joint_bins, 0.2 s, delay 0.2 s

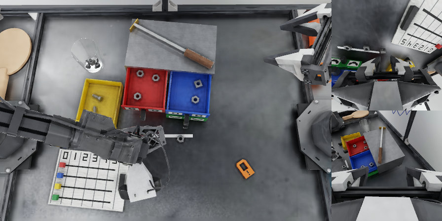R joints -29 -49 47 -3 40 2, 141 -220 265, 40 68 -62, 87 -50 1, 76. L joints -10 18 14 15 67 60, -14 92 43, 26 11 -96, -24 97 5, 32. Camera -127 -1 688, 29 1 -96, 0 -100 -1

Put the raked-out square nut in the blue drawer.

128 128 128 128 128 128 239 128 130 128 128 126 128 104
